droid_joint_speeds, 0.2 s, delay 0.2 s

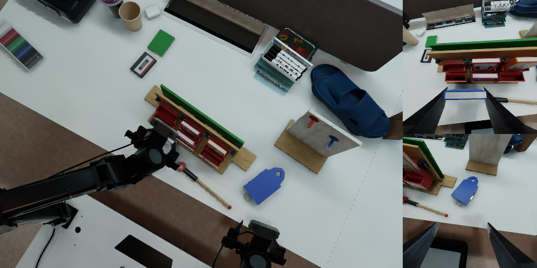R joints 16 44 36 -35 6 5, 256 -245 141, 70 11 -71, 15 -99 -1, 86. L joints -41 85 68 -32 -28 -21, 357 112 168, 71 -1 -70, -10 -99 -10, 63. Camera 248 -73 1126, 17 10 -98, 48 -87 0

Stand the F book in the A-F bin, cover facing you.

[0.00, 0.00, 0.00, 0.00, 0.00, 0.00, 0.01, 0.13, 0.03, 0.00, 0.09, 0.09, 0.12, 0.42]
